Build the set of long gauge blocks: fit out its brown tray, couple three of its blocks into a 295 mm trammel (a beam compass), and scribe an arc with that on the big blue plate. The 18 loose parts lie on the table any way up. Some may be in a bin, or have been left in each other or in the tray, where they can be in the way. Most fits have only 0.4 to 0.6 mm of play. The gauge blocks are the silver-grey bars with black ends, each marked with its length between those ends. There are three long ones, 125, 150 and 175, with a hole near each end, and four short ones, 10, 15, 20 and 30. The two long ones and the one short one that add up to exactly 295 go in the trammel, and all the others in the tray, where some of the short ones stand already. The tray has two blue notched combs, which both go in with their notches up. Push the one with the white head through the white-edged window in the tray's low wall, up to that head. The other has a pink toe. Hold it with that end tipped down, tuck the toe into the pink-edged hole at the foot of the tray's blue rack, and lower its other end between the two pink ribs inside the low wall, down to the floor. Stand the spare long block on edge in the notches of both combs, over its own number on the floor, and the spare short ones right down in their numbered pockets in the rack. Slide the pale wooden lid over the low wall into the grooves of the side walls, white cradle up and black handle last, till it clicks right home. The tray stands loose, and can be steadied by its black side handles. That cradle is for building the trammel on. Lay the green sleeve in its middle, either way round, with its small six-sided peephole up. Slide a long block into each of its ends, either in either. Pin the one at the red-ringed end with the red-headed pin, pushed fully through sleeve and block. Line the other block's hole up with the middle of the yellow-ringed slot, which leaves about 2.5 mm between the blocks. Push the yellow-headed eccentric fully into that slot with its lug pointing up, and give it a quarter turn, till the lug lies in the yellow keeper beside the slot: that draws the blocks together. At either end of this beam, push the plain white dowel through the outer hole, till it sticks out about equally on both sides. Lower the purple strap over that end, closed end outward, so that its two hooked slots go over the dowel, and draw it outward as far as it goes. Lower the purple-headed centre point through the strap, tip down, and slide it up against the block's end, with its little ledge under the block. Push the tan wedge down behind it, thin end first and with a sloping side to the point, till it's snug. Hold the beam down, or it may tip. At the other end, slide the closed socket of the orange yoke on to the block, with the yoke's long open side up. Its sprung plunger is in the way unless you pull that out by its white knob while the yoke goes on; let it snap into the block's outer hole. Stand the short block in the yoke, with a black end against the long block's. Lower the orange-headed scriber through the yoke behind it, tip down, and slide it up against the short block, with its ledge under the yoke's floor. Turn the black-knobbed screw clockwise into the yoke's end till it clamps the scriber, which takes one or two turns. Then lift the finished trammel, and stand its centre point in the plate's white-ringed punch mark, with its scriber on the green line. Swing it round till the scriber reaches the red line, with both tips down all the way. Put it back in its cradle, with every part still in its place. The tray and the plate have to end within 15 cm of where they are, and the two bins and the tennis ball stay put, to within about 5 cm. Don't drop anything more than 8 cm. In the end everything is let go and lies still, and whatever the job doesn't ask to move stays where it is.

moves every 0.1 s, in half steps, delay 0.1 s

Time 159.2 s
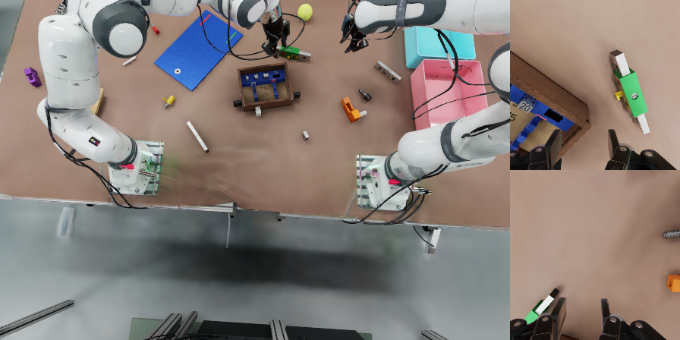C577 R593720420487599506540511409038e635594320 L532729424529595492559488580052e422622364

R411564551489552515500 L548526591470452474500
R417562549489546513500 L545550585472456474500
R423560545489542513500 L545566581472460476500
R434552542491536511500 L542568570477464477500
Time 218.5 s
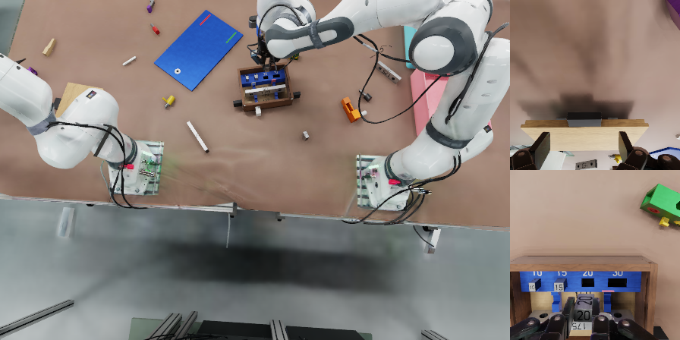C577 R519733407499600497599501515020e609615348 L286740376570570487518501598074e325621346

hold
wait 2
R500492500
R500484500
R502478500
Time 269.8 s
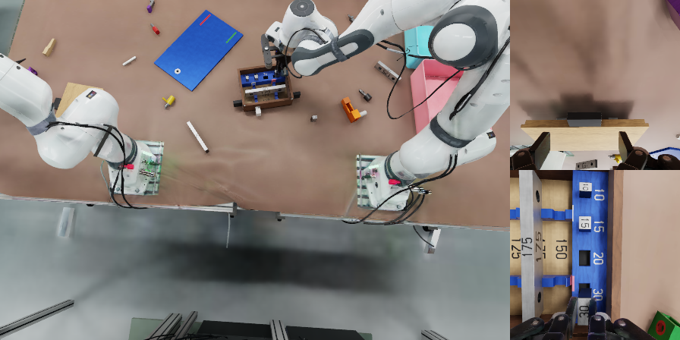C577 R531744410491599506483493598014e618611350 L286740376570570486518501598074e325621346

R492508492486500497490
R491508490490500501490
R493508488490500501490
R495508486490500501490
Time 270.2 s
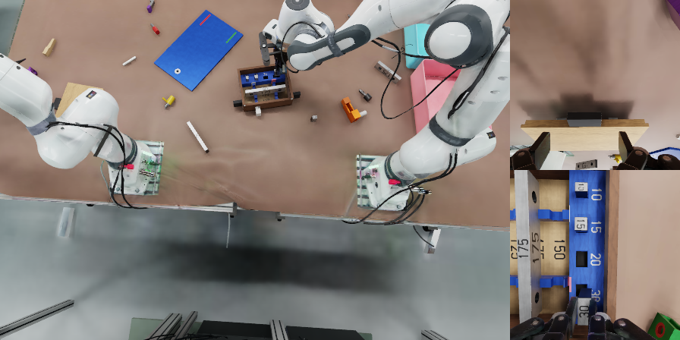C577 R530744411493600502483497598014e618613352 L286740376570570486518501598074e325621346

R495508486492500500490
R497508488
R497508488
R497508488
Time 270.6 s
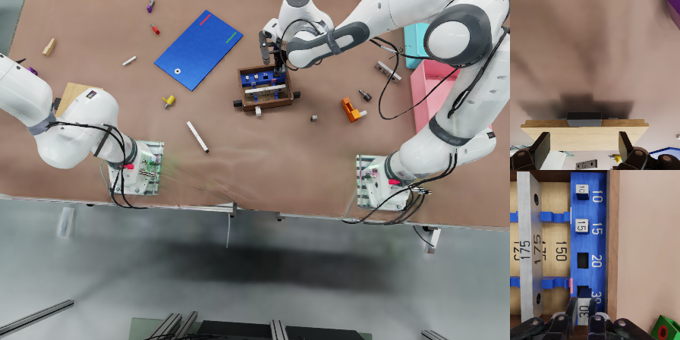C577 R530744410492600499483499599014e618614352 L286740376570570486518501598074e325621346

R499508490
R499508490
R499508490
R499508490
R499508490
R499508490
R499508490
R499508490
R497502490504500502490
R497496490508500506490
R497492488515500511490
R497486488523500515490
R503484488529500518490
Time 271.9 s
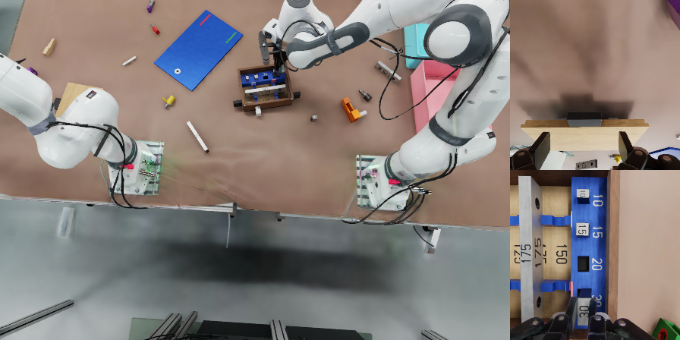C577 R529744410490599501483498599014e618613352 L286740376570570486518501598074e325621346

R505480486537500522490
R503480488531502516490
R503480488523502511490
R502480492514502505490
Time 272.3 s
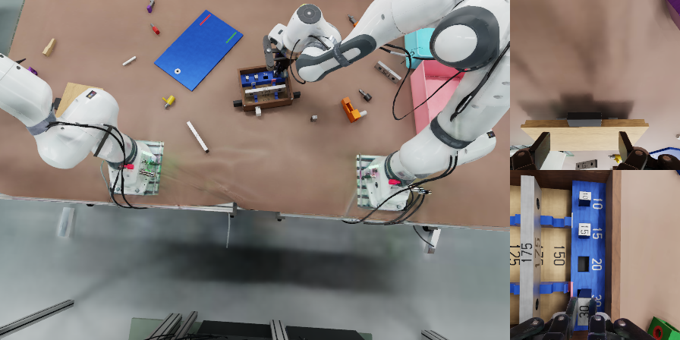C577 R529744409482598512484485598014e619610348 L286740376570570486518501598074e325621346

R502480492510500503490
R502480494510500503490
R502480494510500503490
R502480494508502504490
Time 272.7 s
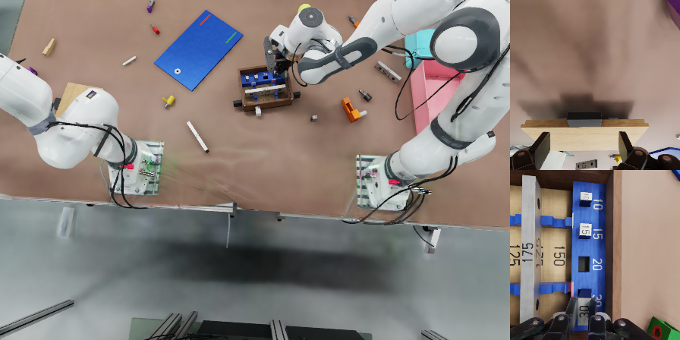C577 R529744409480597514483483597014e618609347 L286740376570570486518501598074e325621346

R508480500506502500490
R514482507
R515486511
R513492513
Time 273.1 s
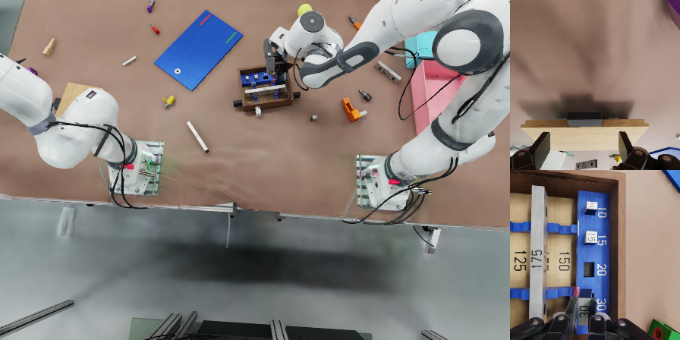C577 R528742407479596516484480597014e618608345 L286740376570570486518501598074e325621346

R509500510
R502504504
R500506502
R498506500
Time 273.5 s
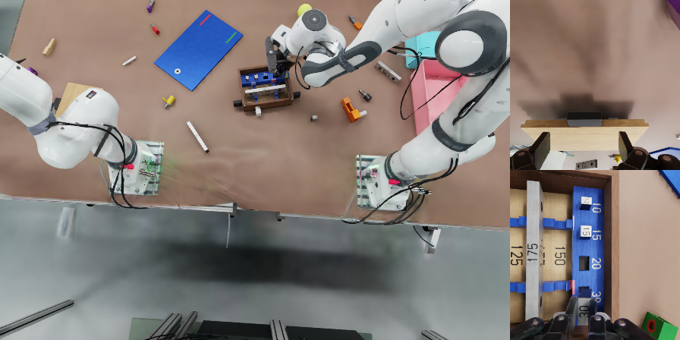C577 R530741408480596517484479597014e619607344 L286740376570570486518501598074e325621346

R498504500
R496504500
R496504500
R494502502
R494502502
R494502502
R494502502
R494502502
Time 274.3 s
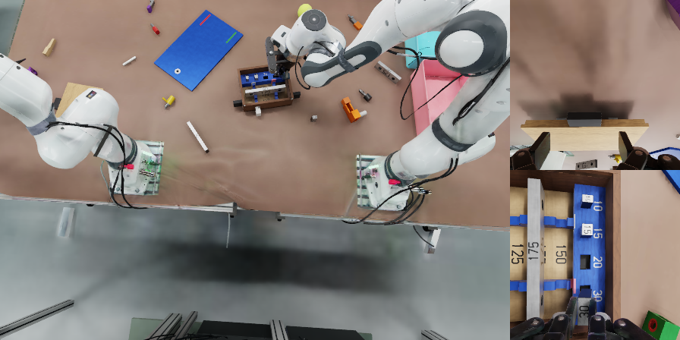C577 R530741408480597517484480597014e619607344 L286740376570570486518501598074e325621346

R494502502
R494502502
R496502502
hold
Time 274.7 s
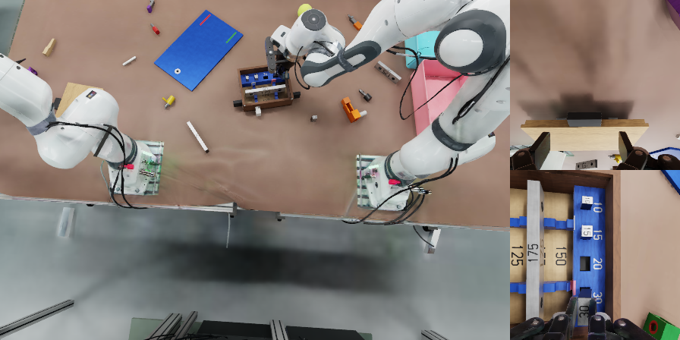C577 R529741408480597517484480597014e619607345 L286740376570570486518501598074e325621346

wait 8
R502504500
R502508500500500502490
R502512500
R502514500
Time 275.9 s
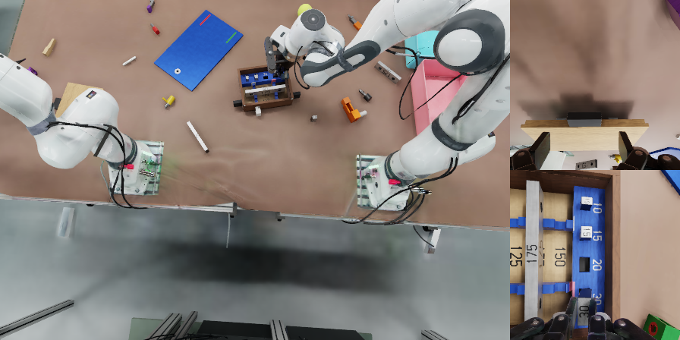C577 R529742408480597517484480597014e619608345 L286740376570570486518501598074e325621346

R504512500
R506510500
R506506500
R508504500
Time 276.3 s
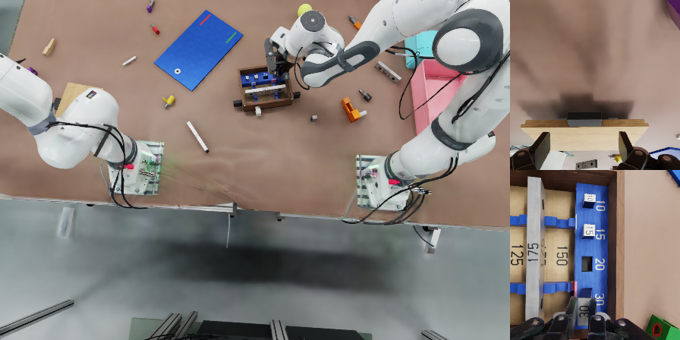C577 R529743408480597516483481597014e619608346 L286740376570570486518501598074e325621346

R508504500500502502490
R508504498498502500490
R506506500492502496490
R504506500488502493490
R498506502483502491490
R490504503479500491490
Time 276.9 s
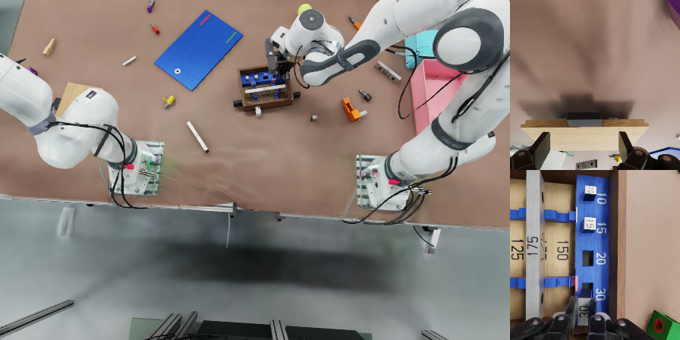C577 R531743408484598514483483597014e619608346 L286740376570570486518501598074e325621346

R486506503478500493490
R482508503478500493490
R482510501478502495490
R482510499478502495490
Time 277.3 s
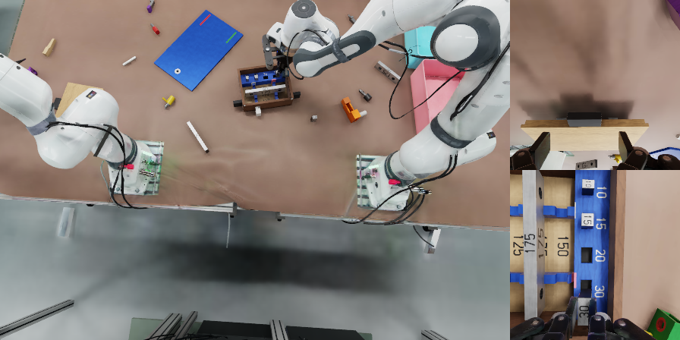C577 R532744409491599507483492598014e619611349 L286740376570570486518501598074e325621346

R484508497482502499490
R484506495488500501490
R486508493490500503490
R489508489492500504490
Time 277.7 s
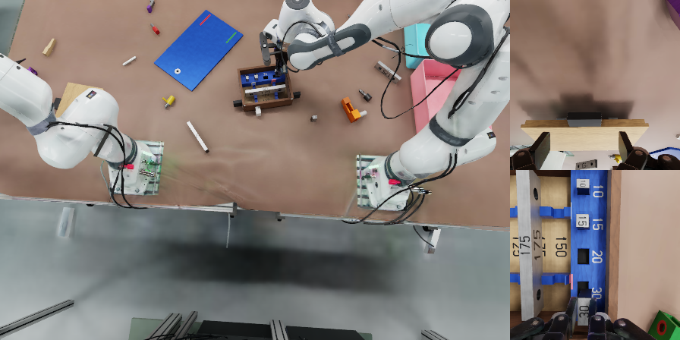C577 R531744411494600502483497598014e618613352 L286740376570570486518501598074e325621346

R489508489492500504490
R491508488494500504490
R491508490
R493508490
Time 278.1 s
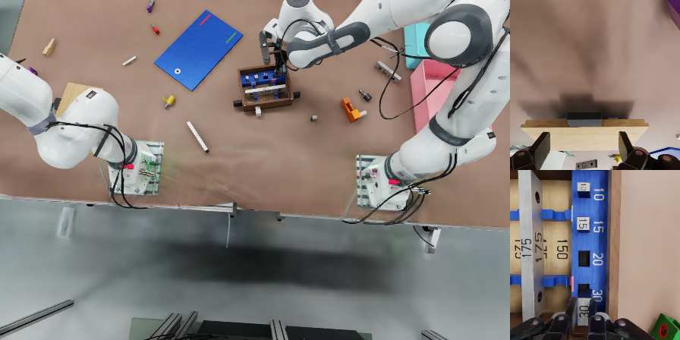C577 R530744410493600500483499599014e618613352 L286740376570570486518501598074e325621346

R496508492
R496508492
R498508494
R498508494
R498508494
R498508494
R498508494
R498508494
R498508494
R498508494
R498508494
R496502494504500506490
R496496494509500510490
R496492492515500515490
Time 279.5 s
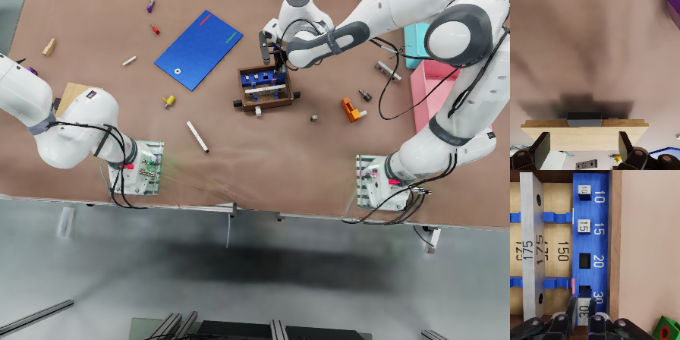C577 R529744410491600499483499599014e618613352 L286740376570570486518501598074e325621346

R504488492521500519490
R506484492529500522490
R505480490535500524490
R503480490529500518490
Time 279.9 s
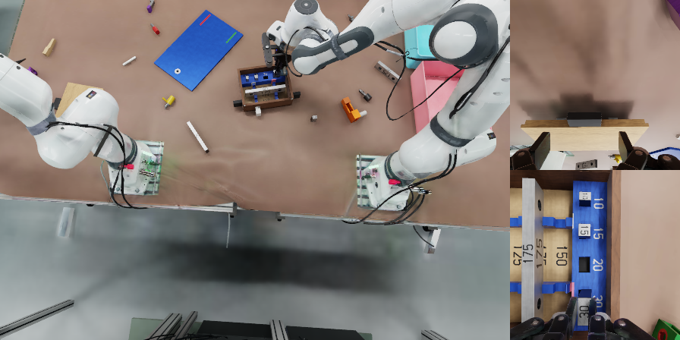C577 R529744409483598506483491598014e619611350 L286740376570570486518501598074e325621346

R504480492521502511490
R502480494514502505490
R504480498512502499490
R510480501510502497490
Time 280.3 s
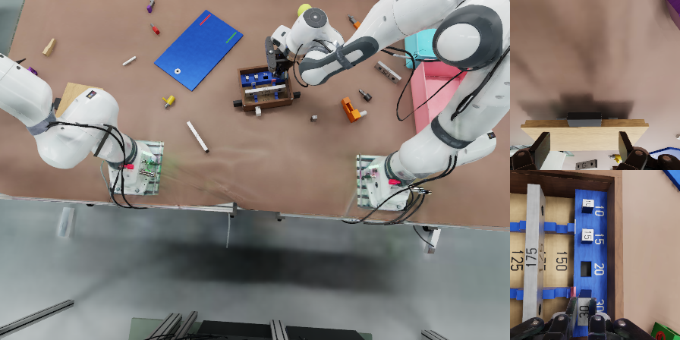C577 R528744408476596512484484597014e620610348 L286740376570570486518501598074e325621346

R514480505510502497490
R516480505508502498490
R516482503508502498490
R514484503
